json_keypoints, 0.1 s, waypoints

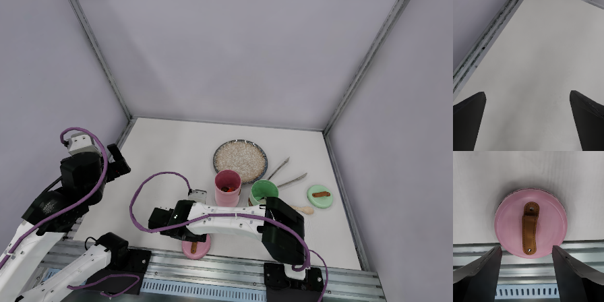R 95 52 98, 41 -1 -91, -4 -100 -1, 54. L 226 337 297, 85 41 -32, 45 -89 7, 89. Camera -113 -68 834, 62 4 -78, 9 -100 2
{"right": {"points": [46.4, 53.3, 207.9, 96.6, 89.2, 98.4, 93.7, 15.0, 98.0]}, "left": {"points": [123.0, 288.2, 335.8, 250.2, 288.5, 301.2, 200.8, 385.8, 293.0]}}

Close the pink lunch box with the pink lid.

{"right": {"points": [44.3, 51.6, 201.0, 98.4, 84.7, 92.6, 95.2, 10.8, 93.7]}, "left": {"points": [123.0, 288.3, 336.0, 250.3, 288.7, 301.5, 200.7, 385.9, 293.3]}}
